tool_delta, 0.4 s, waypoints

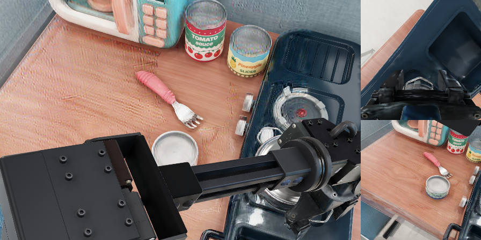R 164 543 185, -1 100 -3, -90 -2 -44, 51. Camera 611, 0 86 51, 100 0 0

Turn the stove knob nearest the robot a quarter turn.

R502501441503501498501
